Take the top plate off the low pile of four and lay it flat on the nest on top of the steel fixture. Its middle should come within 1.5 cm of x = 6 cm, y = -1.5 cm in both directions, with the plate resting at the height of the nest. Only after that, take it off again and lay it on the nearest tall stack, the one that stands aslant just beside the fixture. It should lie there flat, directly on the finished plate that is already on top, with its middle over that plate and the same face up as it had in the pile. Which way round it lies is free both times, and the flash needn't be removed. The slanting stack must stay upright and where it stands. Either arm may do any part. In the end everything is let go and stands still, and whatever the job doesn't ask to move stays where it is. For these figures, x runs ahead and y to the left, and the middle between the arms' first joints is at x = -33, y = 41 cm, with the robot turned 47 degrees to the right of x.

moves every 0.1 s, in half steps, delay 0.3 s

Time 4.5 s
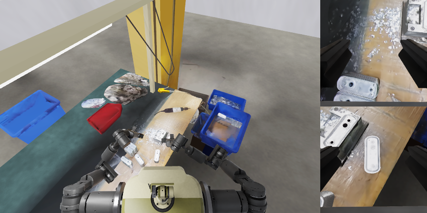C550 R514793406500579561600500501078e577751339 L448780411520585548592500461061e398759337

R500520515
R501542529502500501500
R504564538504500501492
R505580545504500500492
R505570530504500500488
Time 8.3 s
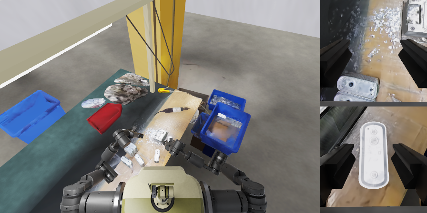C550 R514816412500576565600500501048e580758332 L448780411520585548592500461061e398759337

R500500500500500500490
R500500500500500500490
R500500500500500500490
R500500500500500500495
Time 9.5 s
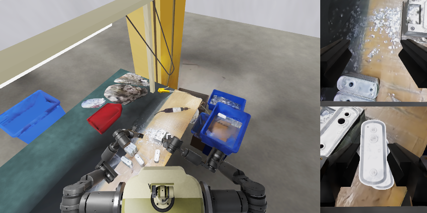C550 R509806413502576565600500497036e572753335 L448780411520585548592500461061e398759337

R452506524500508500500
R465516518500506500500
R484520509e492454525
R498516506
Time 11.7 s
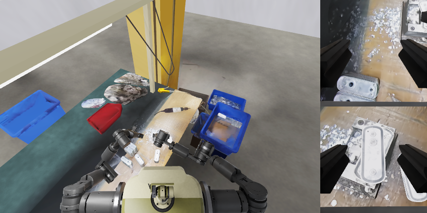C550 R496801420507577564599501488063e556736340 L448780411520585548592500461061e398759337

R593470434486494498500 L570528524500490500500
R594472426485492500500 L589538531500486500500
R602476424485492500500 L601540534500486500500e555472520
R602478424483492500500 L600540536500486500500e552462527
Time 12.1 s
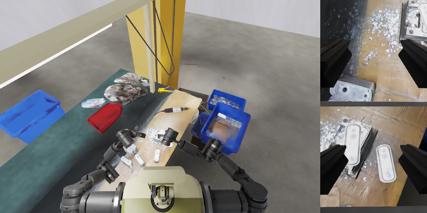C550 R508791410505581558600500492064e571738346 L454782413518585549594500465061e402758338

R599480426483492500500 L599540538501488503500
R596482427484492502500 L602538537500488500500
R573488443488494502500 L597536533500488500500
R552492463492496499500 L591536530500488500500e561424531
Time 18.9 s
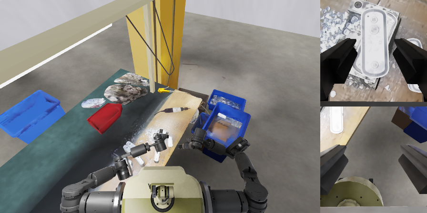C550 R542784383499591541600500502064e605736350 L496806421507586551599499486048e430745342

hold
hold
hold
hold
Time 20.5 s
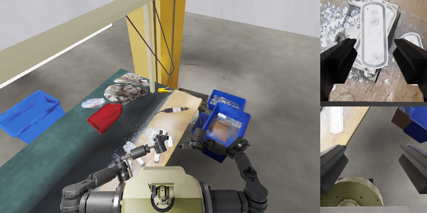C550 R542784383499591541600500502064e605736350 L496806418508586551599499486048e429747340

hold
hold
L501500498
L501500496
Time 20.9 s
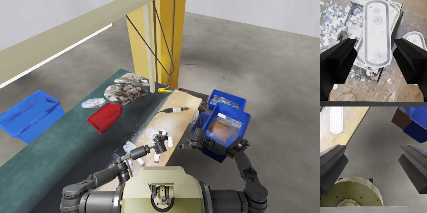C550 R542784383499591541600500502064e605736350 L495807418507586551599500487048e429748339

L500500496
L500500494
L500500496
hold
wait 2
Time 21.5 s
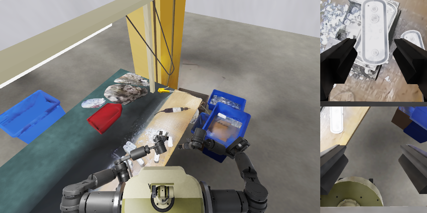C550 R542784383499591541600500502065e605736350 L496807417507586551599500487048e430748339

hold
L501500498500500500495
L500500496500500500495
L500500496500500500490
L499500497500500500490
L500500500500500500490
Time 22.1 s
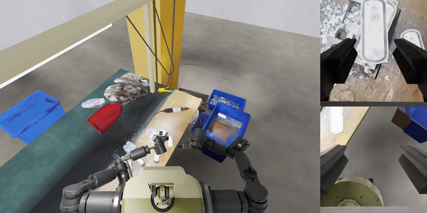C550 R542784383499591541600500502065e605736350 L495806416507586551599500487044e430749339

L503502499500500500490
L503500499501500498490
L502500501501500498495
L503502499500500500495
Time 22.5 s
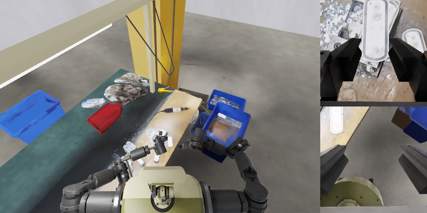C550 R542784383499591541600500502065e605736350 L495806416506586551599500487036e429749339

L503500499500500500495
L501500498500500500505
L501502498500500500514
L502502501500500500514
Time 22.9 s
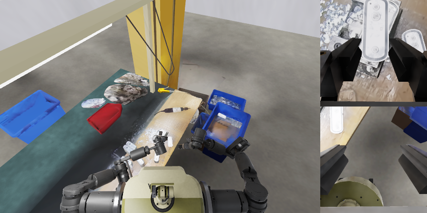C550 R542784383499591541600500502065e605736350 L495806416506585552599500487036e429749339

L503502499498500499512
hold
hold
hold
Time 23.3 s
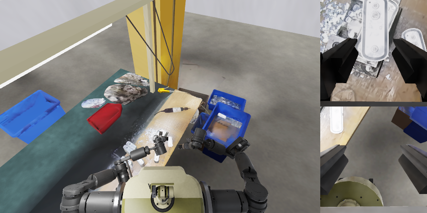C550 R542784383499591541600500502065e605736350 L495807416507586551599500487048e429749338

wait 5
L499486502500500500510
L500472504500500500510
L502472516502500501508
L504476527
L504484543500502500500
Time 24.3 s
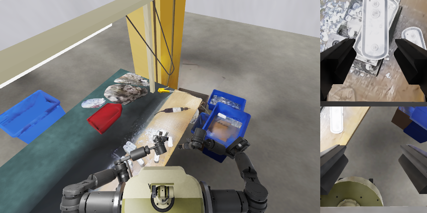C550 R542784383499591541600500502065e605736350 L495806416507586551599500487053e429748339

L504490555
L503502542
L502510527501502498500
L501516509
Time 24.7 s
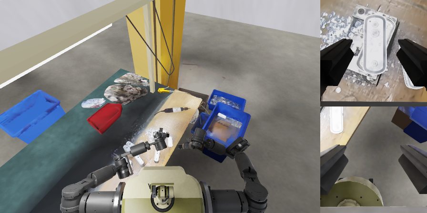C550 R542784383499591541600500502065e605736350 L496802424507586551599500486056e430741344

L499516497
L499510493
L500504496
L499500497
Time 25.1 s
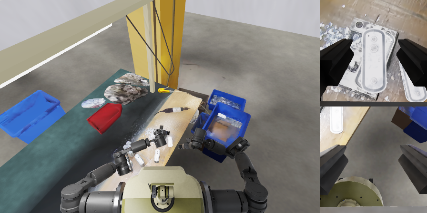C550 R542784383499591541600500502065e605736350 L497803427508586551599499485056e430737346

L497500497e504512491
L497502497e506514490
L500502496
hold
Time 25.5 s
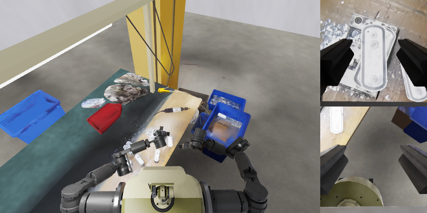C550 R542784383499591541600500502065e605736350 L496804426508585551599499485056e429739346

hold
hold
hold
L501502498502500501495
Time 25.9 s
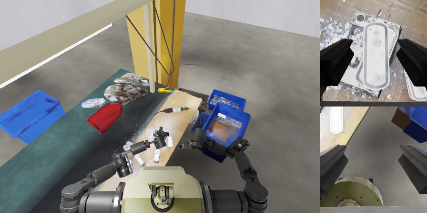C550 R542784383499591541600500502065e605736350 L496805426508586551599499485056e429741345

L499504497500500500495
L500504496500500500495
L500502496
L500502496
L499504497
L501504496
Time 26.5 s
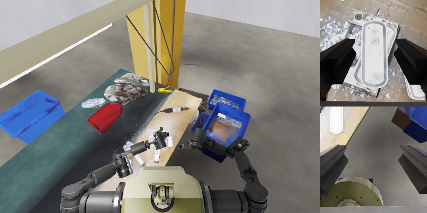C550 R542784383499591541600500502065e605736350 L497805425508585551599499485051e429741344

L501504496
L500502496
L499502497
L499504497
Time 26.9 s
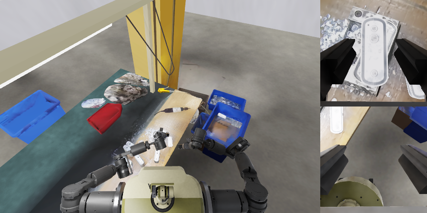C550 R542784383499591541600500502065e605736350 L496806424508585551599500485051e429742344

hold
hold
hold
hold
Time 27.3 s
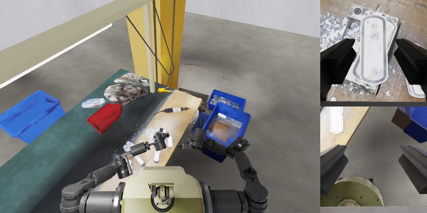C550 R542784383499591541600500502065e605736350 L496806423508585551599499485051e429743343

L501500498500500500495
L500500496500500500495
L500500496500500500490
L501502498500500500490
L500500500500500500490e507506492
L500500500500500500490e507506492
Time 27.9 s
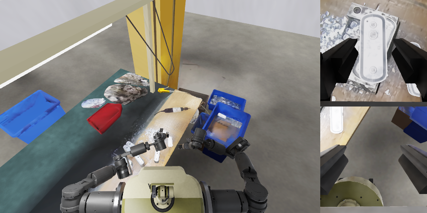C550 R542784383499591541600500502065e605736350 L496806423508585552599499485044e429743343

L501502498500500500490
L500500500500500500495
L500500500500500500495
L500500500500500500495
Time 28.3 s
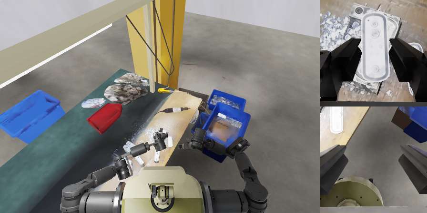C550 R542784383499591541600500502065e605736350 L496806423508585552599500485037e429744342

L498500499500500500514
L500500500500500500514
L500502500500500500511
hold
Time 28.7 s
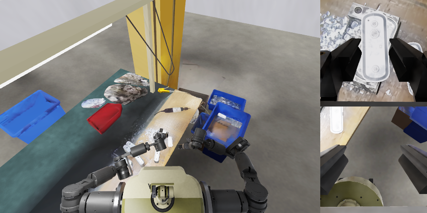C550 R542784383499591541600500502065e605736350 L496806423508585552599500485037e429744342

hold
hold
hold
hold
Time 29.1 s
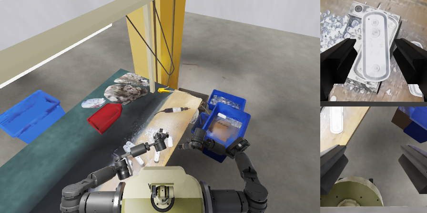C550 R542784383499591541600500502065e605736350 L496807423508585552599500485048e429744342

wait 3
L501500498500500500495
L499502497500500500495
L500502500500500500490
L500500500500500500490
L501500498500500500490
L500500500500500500490
L500500500500500500495
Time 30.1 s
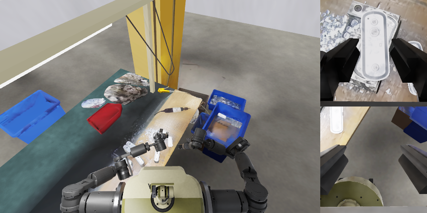C550 R542784383499591541600500502065e605736350 L496807423508585552599500485039e429744342

L501502498498500499495
L500484496498500499495
L499466493500500500505
L493466469
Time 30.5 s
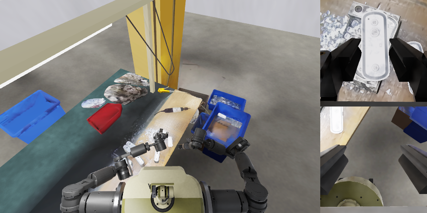C550 R542784383499591541600500502065e605736350 L496806423508585552599500485037e429744342

L485470446
L476480415
L472486394e484564455
L470498387497502501500e488568444
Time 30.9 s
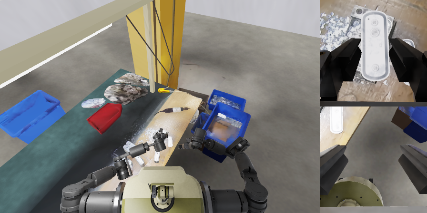C550 R542784383499591541600500502065e605736350 L495800416509585551599499485037e428748340

L470502387
L477504413
L483504439
L490502470
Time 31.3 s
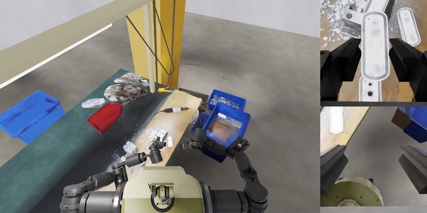C550 R542784383499591541600500502065e605736350 L490798396509586551599499484037e425757333

L497502490
hold
hold
hold
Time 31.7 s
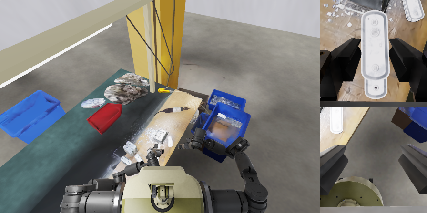C550 R542784383499591541600500502065e605736350 L487799385508586550599499484037e426766322

L497508481
L494518461
L496528455
L496528462
L499526476
L500522489
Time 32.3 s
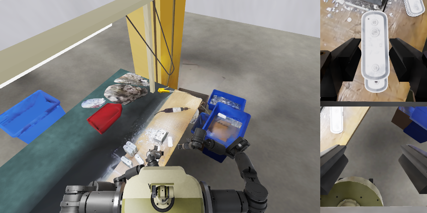C550 R542784383499591541600500502065e605736350 L486801381508586551599500484037e428769315

L499512497
hold
hold
hold
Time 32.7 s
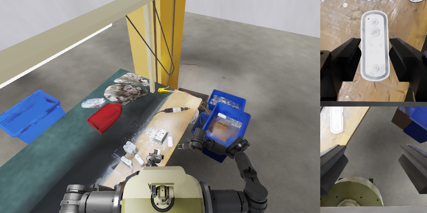C550 R542784383499591541600500502065e605736350 L486805377509586551599499484037e429772307

hold
L500500500500502500514
L500500500500502500514
L500500500500500500511
hold
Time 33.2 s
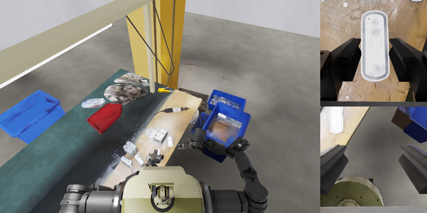C550 R542784383499591541600500502065e605736350 L486806377509586551599499484038e429773307

hold
hold
hold
L499482502500500500522
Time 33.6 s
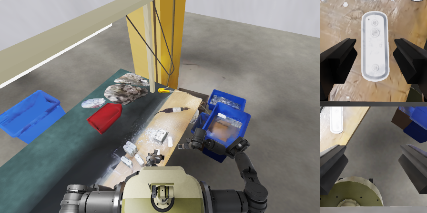C550 R542784383499591541600500502065e605736350 L486806377509586551599499484048e429773307

L499466502500500500522
L503446510500500500517
L504432517500500500505
L505438519
L504452517
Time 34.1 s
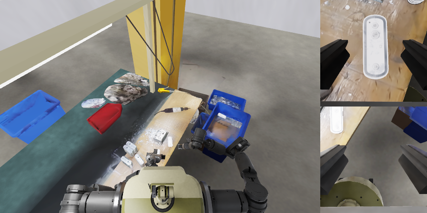C550 R542784383499591541600500502065e605736350 L486800377509586550599500484069e430770311

L503474508
L502490501
hold
hold
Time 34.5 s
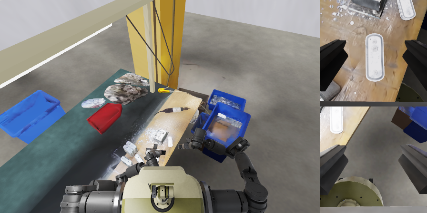C550 R542784383499591541600500502065e605736350 L486790381510586550599499483069e431765320

hold
hold
hold
hold
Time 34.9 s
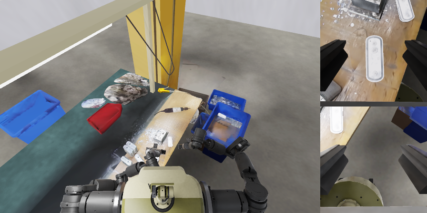C550 R542784383499591541600500502065e605736350 L486790380510586550599499483069e431764321

hold
hold
hold
hold
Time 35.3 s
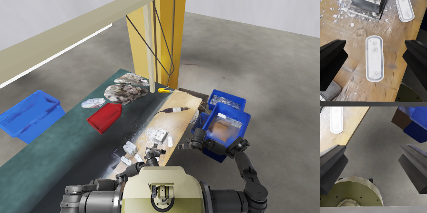C550 R542784383499591541600500502065e605736350 L486790380510586550599499483069e431764321

hold
hold
hold
hold
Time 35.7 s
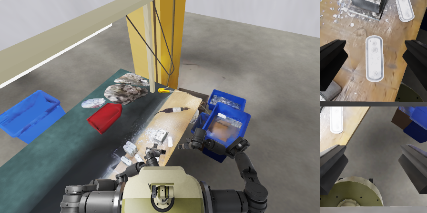C550 R542784383499591541600500502065e605736350 L486790380510586550599499483069e431764321

done
